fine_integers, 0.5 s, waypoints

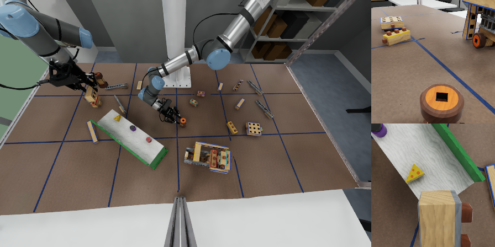R 417 -455 312, 0 0 -100, 30 -95 0, 44. L 482 12 49, 42 76 -50, 88 -48 1, 42. Camera 857 1 809, -41 7 -91, 6 100 5
41699,-45482,31171,31039,4755,-43,4380,48192,1157,4904,-20232,-12058,-11760,4204

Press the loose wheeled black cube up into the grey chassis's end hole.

41719,-45492,31169,31040,4744,-43,374,49004,2526,4136,-20225,-12047,-11745,4263
